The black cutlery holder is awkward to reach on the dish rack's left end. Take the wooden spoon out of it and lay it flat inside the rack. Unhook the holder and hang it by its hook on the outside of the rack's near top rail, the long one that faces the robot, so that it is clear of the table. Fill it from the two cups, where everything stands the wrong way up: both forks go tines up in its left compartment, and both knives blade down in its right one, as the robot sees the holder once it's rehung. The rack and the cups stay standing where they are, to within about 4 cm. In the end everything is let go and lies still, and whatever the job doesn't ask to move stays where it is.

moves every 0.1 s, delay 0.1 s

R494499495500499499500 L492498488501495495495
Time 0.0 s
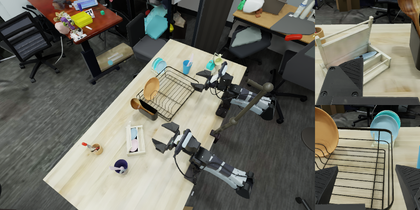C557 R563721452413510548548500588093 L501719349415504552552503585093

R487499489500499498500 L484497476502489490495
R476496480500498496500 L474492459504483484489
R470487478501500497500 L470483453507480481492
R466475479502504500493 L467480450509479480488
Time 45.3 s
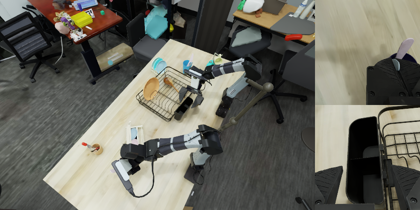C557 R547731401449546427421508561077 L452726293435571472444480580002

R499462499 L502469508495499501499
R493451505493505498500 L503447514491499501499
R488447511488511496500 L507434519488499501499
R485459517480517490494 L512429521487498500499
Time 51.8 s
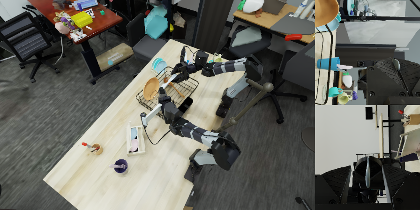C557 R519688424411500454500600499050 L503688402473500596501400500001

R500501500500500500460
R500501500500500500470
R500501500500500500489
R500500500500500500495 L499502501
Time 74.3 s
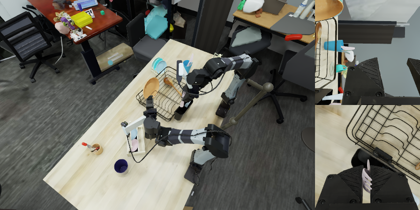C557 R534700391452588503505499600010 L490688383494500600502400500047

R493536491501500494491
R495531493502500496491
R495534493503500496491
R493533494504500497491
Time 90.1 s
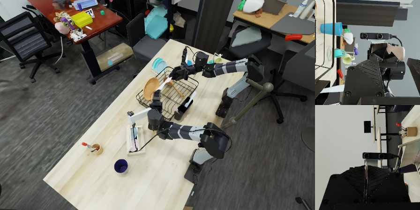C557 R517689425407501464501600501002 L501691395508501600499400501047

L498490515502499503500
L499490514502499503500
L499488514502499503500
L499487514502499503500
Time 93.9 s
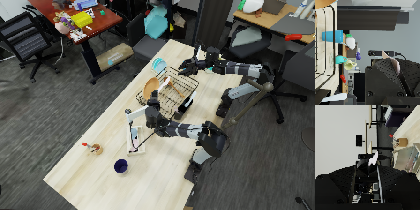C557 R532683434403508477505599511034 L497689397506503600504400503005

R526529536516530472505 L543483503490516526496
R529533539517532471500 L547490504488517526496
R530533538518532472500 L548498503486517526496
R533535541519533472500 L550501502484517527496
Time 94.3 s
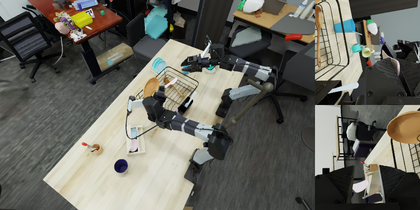C557 R538685443405529507530593523039 L508681400518514597531405508005

R535534543519533473500 L551502500482517529496
R537533545520534474505 L550503499481517530496
R538530546521535475505 L548506498480517530496
R538532546522535476500 L546509497479516530496
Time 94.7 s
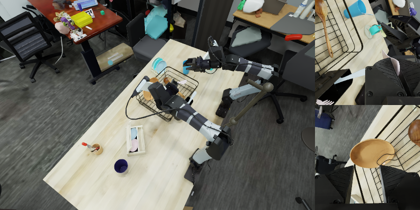C557 R545693453420546539557577527042 L523675404527533590561421511005

R539534546522535476500 L545508496478515530496
R542538546523535476500 L543506495479515531496
R543543544523535475500 L541505494479514531496
R543541542523535476505 L533513494479514532496
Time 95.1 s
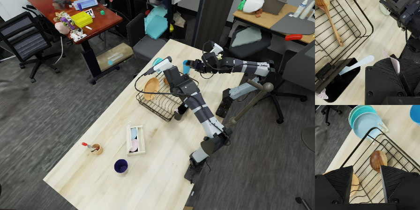C557 R553703464447550569580557520043 L540672407529555578584446507005

R541535541524535478505 L527521494478513532496
R538531541523532482500 L515537495478513533496
R536530542522529486500 L507547497478513534496
R528526539517521492500 L498547496481511530496
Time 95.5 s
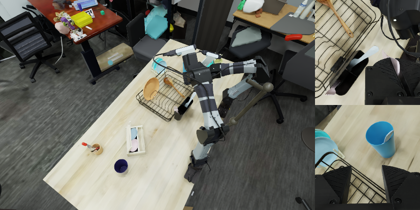C557 R561717475482543588595531504048 L553675410521574564597475497005

R521520537512513497500 L494539498485509527496
R511507523509507500500 L492523496491506519496
R506500512506504501500 L493514495493504512496
R504499503504502500500 L494508495495502506496
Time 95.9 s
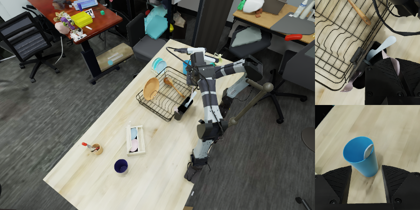C557 R566724485496535594596527494048 L554685411508585553599497490005

R507502500503502499500 L496507495496501504496
R509504500502502497500 L498505495496501502496
R510506499501503497500 L499504495496502502496
R510506499501502497500 L501504495497502501496
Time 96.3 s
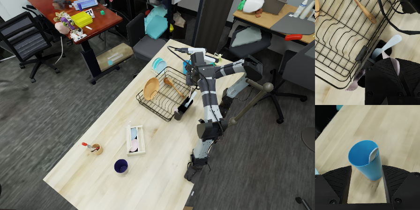C557 R565723486495532595595529495048 L552687411504586551600501490005

R507503499501502498500 L501502497
R505503499 L501499498
L501499498
hold
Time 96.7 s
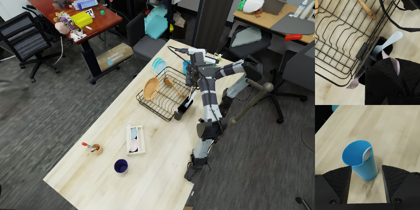C557 R568724486497531595596527494048 L552688410505587549599501489005

L501498500
L501498500
L501498500
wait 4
L501504500499500500496
L502511501497499501496
L504526502494499504496
L504540504491499506496
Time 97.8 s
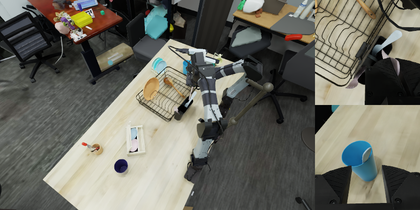C557 R568724486498531595596527494048 L553689410504588548599502488005

L501533504493498505496
L497529506495497506496
L496528509496496506496
L497533508495497506496
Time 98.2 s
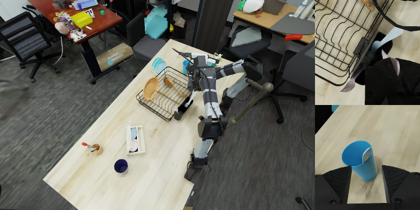C557 R568724486498531595596527494048 L556699410501592540599505485005

L497525506496497504496
L496523507496497504496
L496521507497497504496
L497524506496497504496
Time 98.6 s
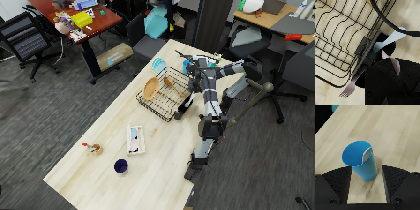C557 R568724486498531595596527494048 L556704411497593538599509485005

L498525504495497503496
L497522504495497503496
L497518504496497502496
L497518503496497502496
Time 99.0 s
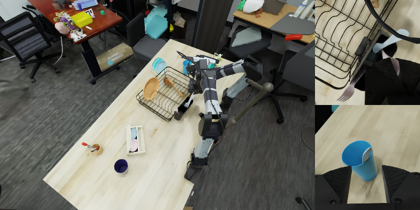C557 R568724486498531595596527494048 L556708411495593535598511485005

L497519502496497502496
L497520502495497503496
L497519502496498502496
L497516501496498502496
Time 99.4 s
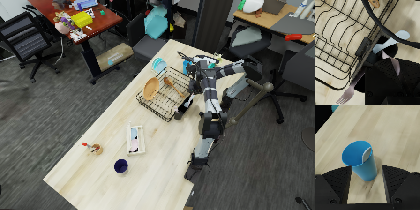C557 R568724486498531595596527494048 L557711412494594534598512486005

L496514500497498501496
L496511500497498501496
L497511500497498501496
L497511500497498501496
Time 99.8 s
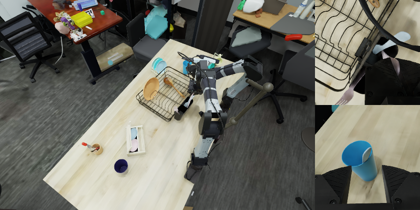C557 R568724486498531595596527494048 L557712412493594533598512485005

L497511500497498501496
L497510500497498501496
L497508500498498501496
L498504500
hold
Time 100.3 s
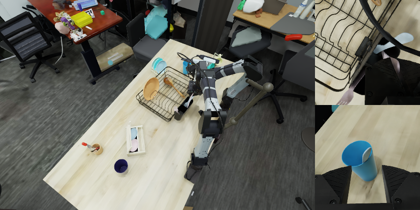C557 R568724486498531595596527494048 L556714412492595531598513487005

hold
hold
hold
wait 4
L500499499500500500524
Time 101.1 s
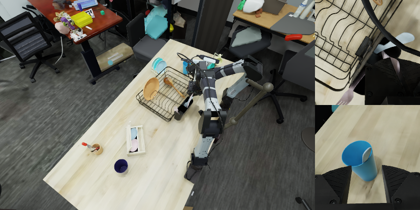C557 R568724486498531595596527494048 L556715412491595531598513487005

L500499500500500500524
L500499500500500500517
hold
hold
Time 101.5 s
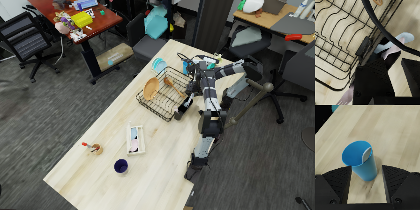C557 R568724486498531595596527494048 L556715412491595531598513487027

hold
L502481494504501499500
L503464488508501499500
L500448485514499495500
L497436485519496492500
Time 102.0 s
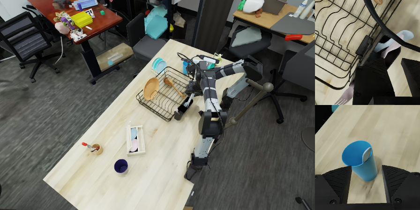C557 R568724486498531595596527494048 L556712411491594533598513488027

L488448496521489485500
L478468507520482479500
L473487517518478474500
L475496524518478472500
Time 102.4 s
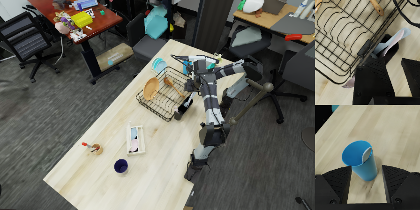C557 R568724486497531595596527494048 L550697408496587550600503503027

L478493527520479471505
L478484529524478471505
L476477525527479471505
L474473522528479471500
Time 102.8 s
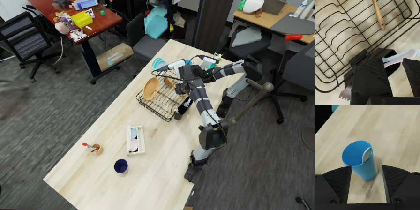C557 R568724486497531595596527494048 L539701413503580560593475528032

R500500502496503502500 L470470516529481471500
R500500504493507504500 L468468513529482472500
R498498508489512508500 L466466506530484472500
R498499511486515510500 L466463501531486472500
